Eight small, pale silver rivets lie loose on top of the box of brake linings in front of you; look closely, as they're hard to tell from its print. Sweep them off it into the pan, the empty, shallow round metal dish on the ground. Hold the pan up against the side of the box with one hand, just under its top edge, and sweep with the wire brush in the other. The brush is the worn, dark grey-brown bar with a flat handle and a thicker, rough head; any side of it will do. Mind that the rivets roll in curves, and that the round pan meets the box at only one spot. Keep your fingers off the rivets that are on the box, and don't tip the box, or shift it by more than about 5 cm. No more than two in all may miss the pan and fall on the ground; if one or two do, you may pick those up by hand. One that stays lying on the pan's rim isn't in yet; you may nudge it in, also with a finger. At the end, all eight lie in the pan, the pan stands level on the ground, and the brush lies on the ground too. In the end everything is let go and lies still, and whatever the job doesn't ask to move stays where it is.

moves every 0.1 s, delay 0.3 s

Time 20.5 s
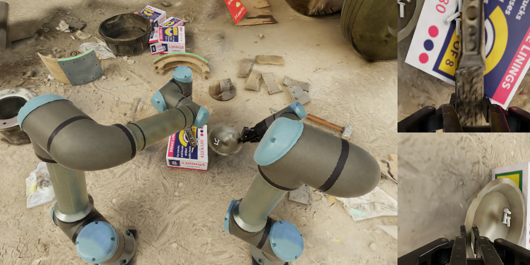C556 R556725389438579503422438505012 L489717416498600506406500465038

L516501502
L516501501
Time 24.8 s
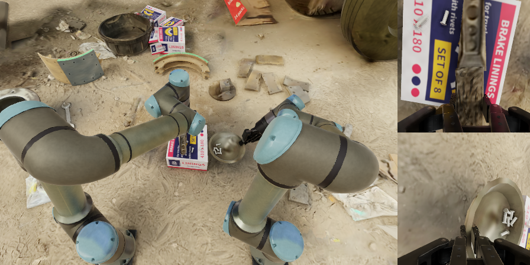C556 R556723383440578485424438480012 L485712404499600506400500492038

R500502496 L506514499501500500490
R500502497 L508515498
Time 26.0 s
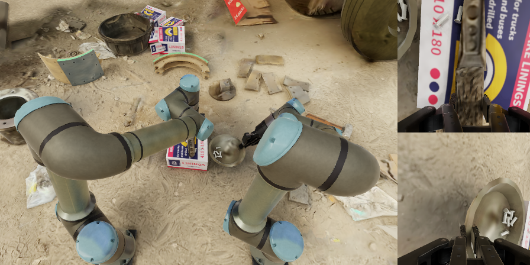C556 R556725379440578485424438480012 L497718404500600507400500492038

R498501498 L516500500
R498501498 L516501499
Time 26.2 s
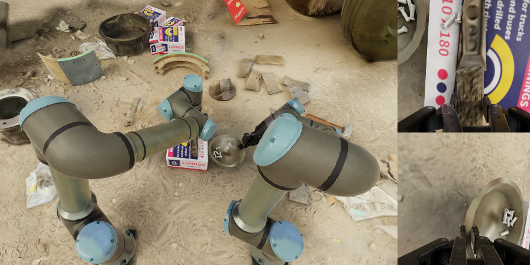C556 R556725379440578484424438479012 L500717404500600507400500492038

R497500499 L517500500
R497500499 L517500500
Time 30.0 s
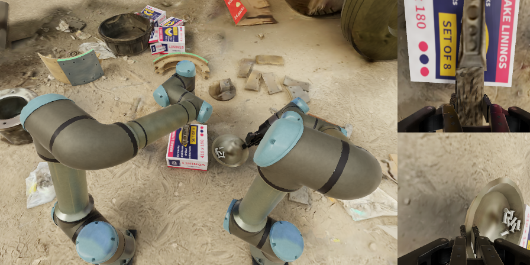C556 R560722378440578484424438479012 L478713421499600505400498510038

L406506508498511500490
L411505503498511500490
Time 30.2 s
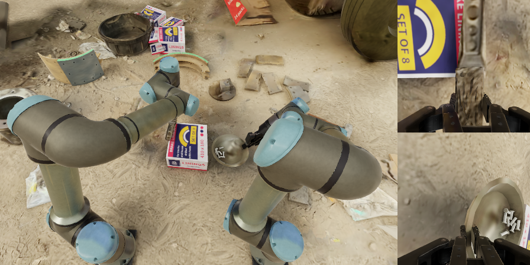C556 R560722378440578484424438479012 L465714424499600504401498515039

L419505499498510499490
L429504496499508499490
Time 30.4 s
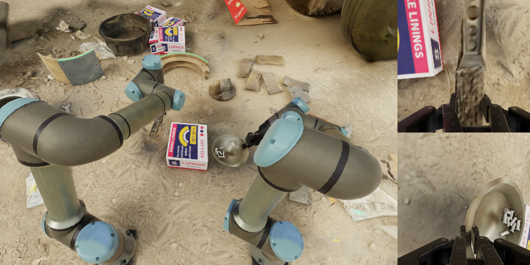C556 R560722378440578484424438479012 L444715427499600503403498524039

L441504494499507499490
L456503494500505500490
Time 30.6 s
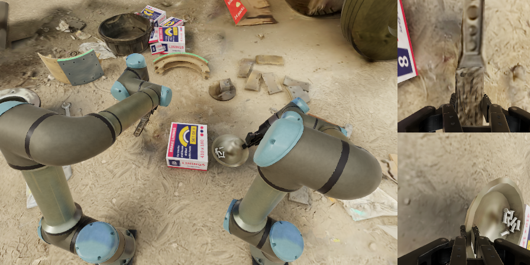C556 R560722378440578484424438479012 L430715427500600502405499530039

L473503495499503500490
L488502497
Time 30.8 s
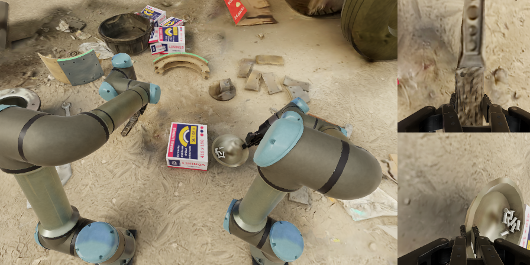C556 R560722378440578484424438479012 L422716427500600501406499533039

L496501498
hold
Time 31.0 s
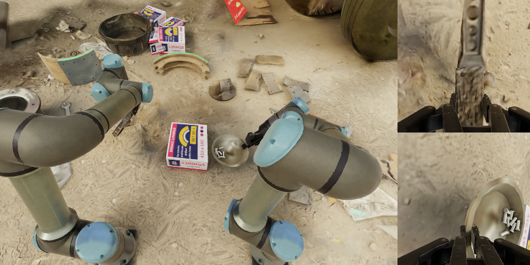C556 R560722378440578484424438479012 L416716426500600501406500535039

hold
hold
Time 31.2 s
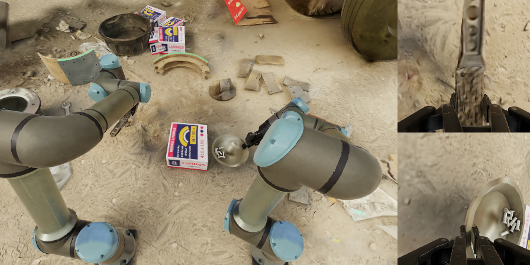C556 R560722378440578484424438479012 L415716426500600501406500535039

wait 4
R499501500500500507490 L500507500
R499502500500500513490 L500513500
R498502501500500518490 L500517500
R498502501500500518490 L500516500
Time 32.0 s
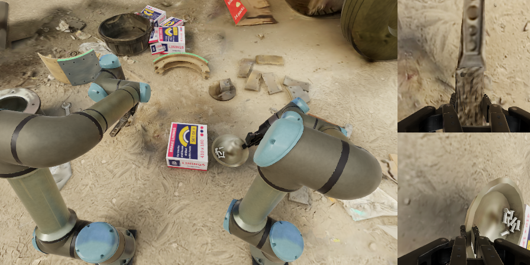C556 R559722378437576484427435479012 L415717426500600501406500535039

R498502501500500518490 L500516500
R498503500500500518490 L500516500
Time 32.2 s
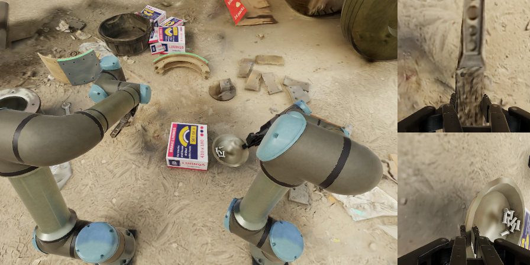C556 R559722378431570484433429479012 L415719426500600501406500535039

R499505500500500512490 L500516500
R500506500500500506490 L500516500
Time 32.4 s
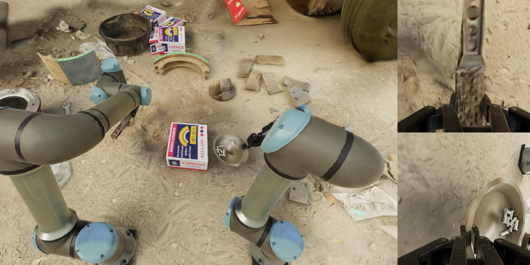C556 R559723378421560484443420479012 L415723426500600501406500535039

R501508500 L500516500
R501508500500501501490 L500516500
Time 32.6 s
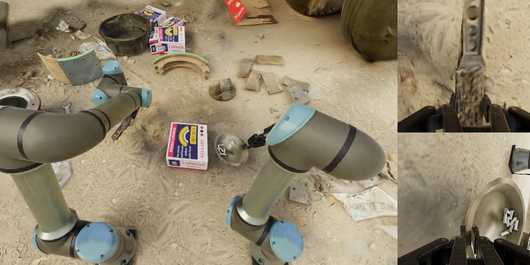C556 R559724378417554484450416478012 L415726426500600501406500535039

R502511500500501494490 L500516500
R503512500500500486490 L500517500
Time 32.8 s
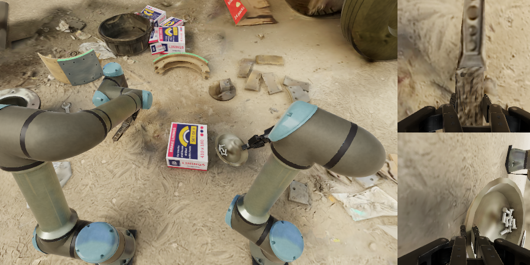C556 R559725378417554484450416478012 L415728426500600501406500535039

R504513499500500479490 L500517499
R505513499500500478490 L500517500
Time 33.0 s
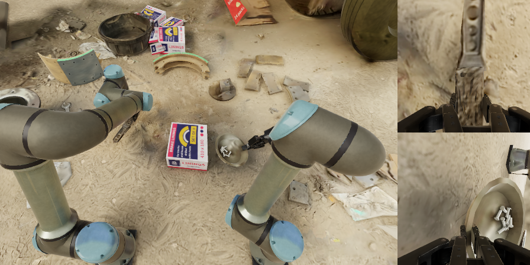C556 R559726378417554485449417479012 L415730426500600501406500535039

R505513499500500479490 L500516500
R504513500500500479490 L500516500
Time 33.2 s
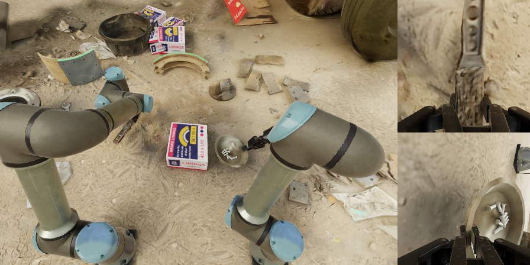C556 R560729378427567485436426479012 L415734426500600501406500535039

R503513500500500487490 L500515499
R502514500500500494490 L500515500
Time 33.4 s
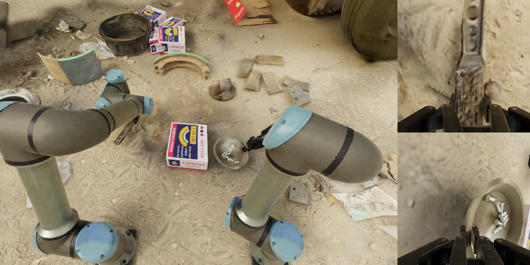C556 R561731378435574485429433479012 L415736426500600501406500535039

R501514499 L500513500
R501514499 L500511500
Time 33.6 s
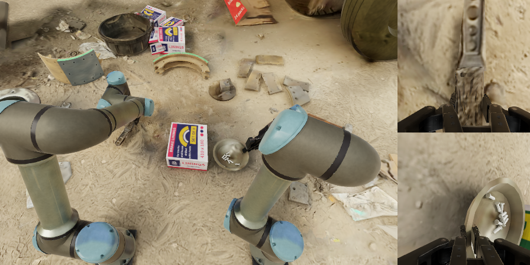C556 R562734378444581484422441479012 L415739426500600501406500535039

R500511499 L500508500
R501509499 L500507500
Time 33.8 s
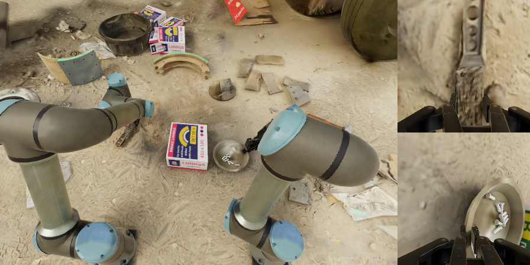C556 R562736379444581484422441479012 L415741426500600501406500535039

R500507499 L500504500
R500506499 L500502499
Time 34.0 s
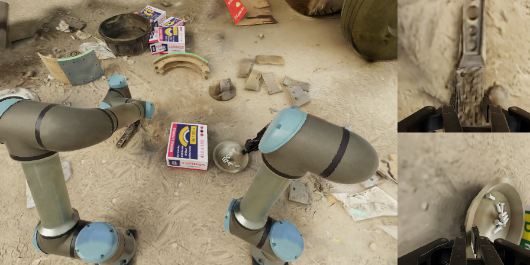C556 R563738379444581484422441479012 L415743426500600501406500535039

R500504500500500500517 L500500500500500500525
R499502499500500500517 L500500500500500500525
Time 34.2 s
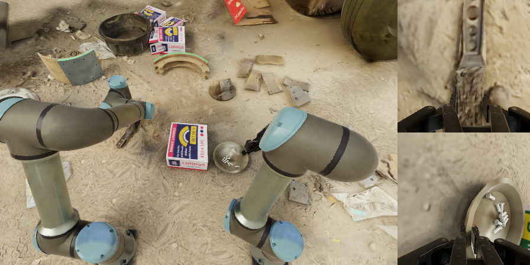C556 R563739378444581484422441479012 L415744426500600501406500535039

R499501499500500500517 L500500500500500500525
R499501499500500500509 L500500500500500500518
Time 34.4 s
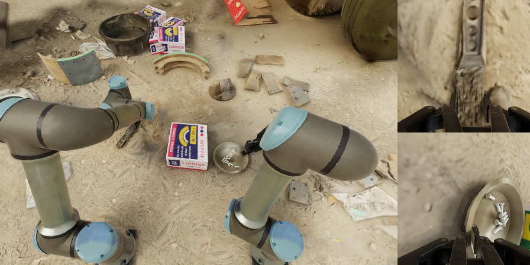C556 R563740379444581484422442479015 L415744426500600501406500535042

L500500500500500500505
hold
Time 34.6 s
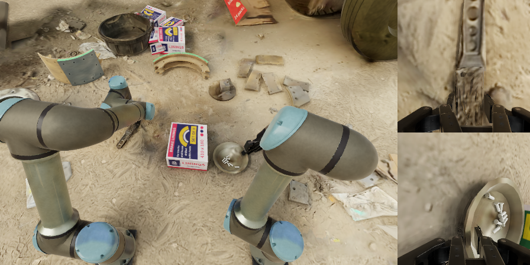C556 R563740378444581484422441479029 L415744426500600501406500535061

hold
hold
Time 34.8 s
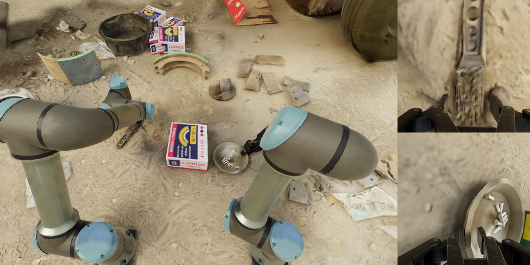C556 R563740378444581484422442479028 L415744426500600501406500535063

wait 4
R504495501 L500494500
R507490502 L500488500
R510486503 L500483501
R510486503 L500482501
R510486503 L500482501
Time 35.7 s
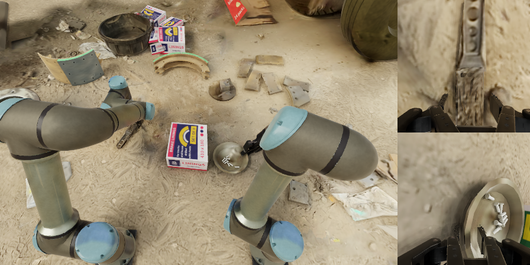C556 R563739378443581484422441479028 L415743426500600500406500535063

R510486503 L500481501
R511486504500500500540 L500481501501500499524
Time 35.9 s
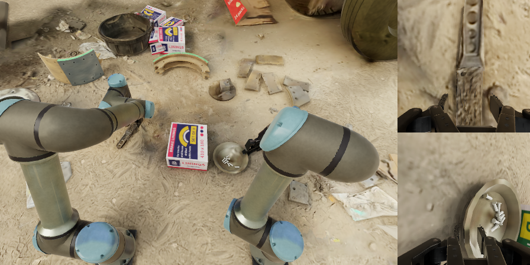C556 R565736379443581484422441479028 L415740426500600500406500535063

R511486504500500500540 L500482501501500499524
R511486504500500500540 L500482501501500500523
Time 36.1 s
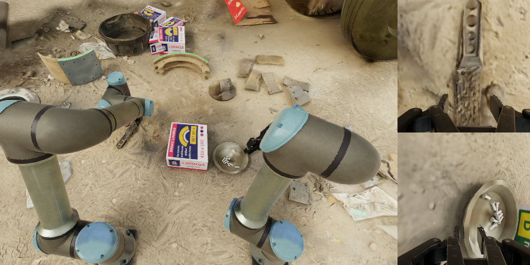C556 R566734379443581484422441479028 L415737426500600500406500535063

R510486503501500500540 L500482501500500500509
R510486503501500499535 L500481501
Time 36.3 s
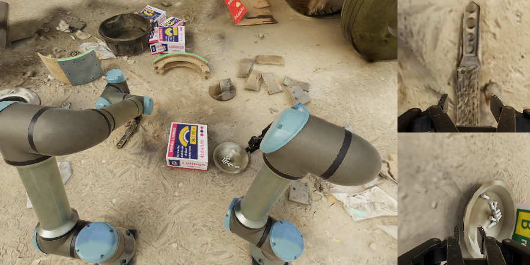C556 R568732380443581484422441479041 L415734426501600501406500535078

R510486503500500499522 L501482501
R507490502500500499510 L501487501
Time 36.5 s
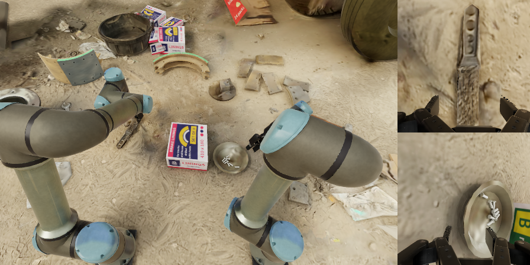C556 R570729380443581484422441479066 L415731426500600501406500535087

R504495501 L500493501
L500498501
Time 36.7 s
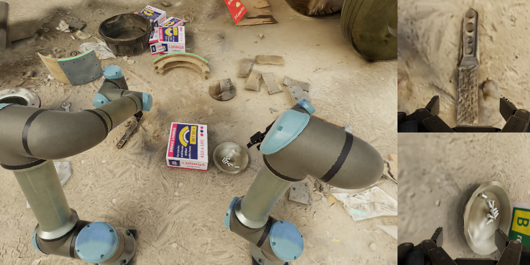C556 R572726381444581484422442479087 L415727426501600500406501535087

hold
hold
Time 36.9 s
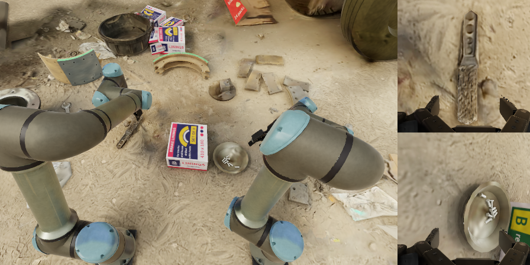C556 R572726381444581485421442479088 L415727426501600500406501535087

hold
hold
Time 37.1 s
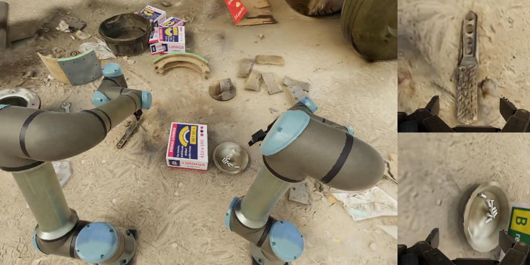C556 R572726381444581485421442479088 L415727426501600500406501535087

hold
hold
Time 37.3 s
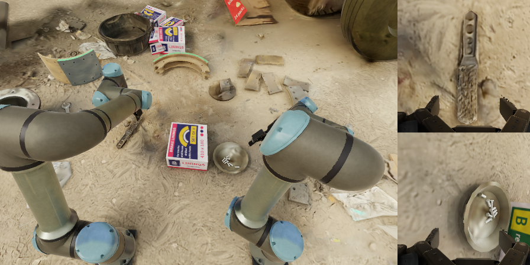C556 R572726381444581485421442479088 L415727426501600500406501535087

hold
hold
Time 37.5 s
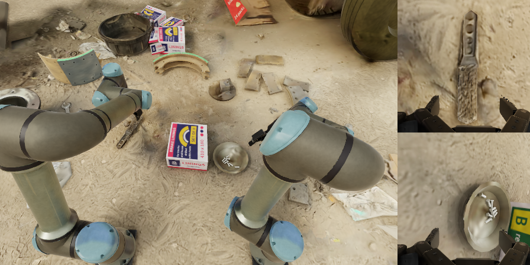C556 R572726381444581485421442479088 L415726426501600501406501535087

hold
hold
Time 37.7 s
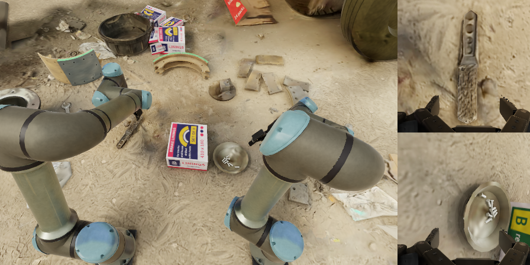C556 R572726381444581485421442479088 L415726426501600501406500535087

hold
hold
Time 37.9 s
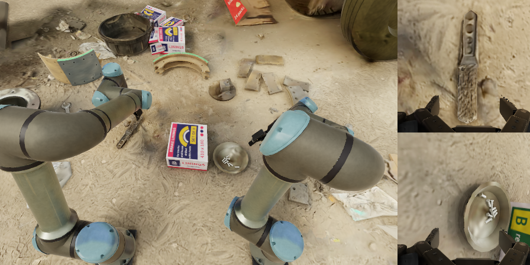C556 R572726381444581485421442479088 L415726426501600501406500535087

hold
hold
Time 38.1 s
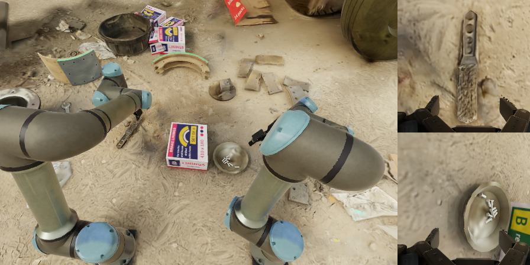C556 R572726381444581485421442479088 L415726426501600501406500535087

done
